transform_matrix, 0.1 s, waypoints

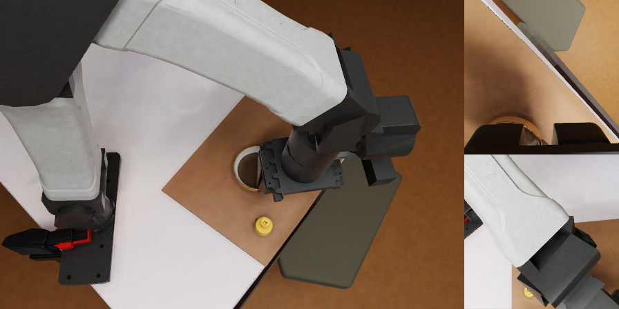R 253 23 24, -2 10 -99, 9 -99 -10, 4. Camera 194 -181 536, 3 45 -89, 100 -6 1
matrix: 0.996 0.092 -0.020 0.253 0.094 -0.991 0.100 0.023 -0.010 -0.101 -0.995 0.024; gripper: 0.004

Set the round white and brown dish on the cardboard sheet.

matrix: 0.995 0.093 -0.028 0.250 0.095 -0.990 0.100 0.023 -0.019 -0.102 -0.995 0.021; gripper: 0.000
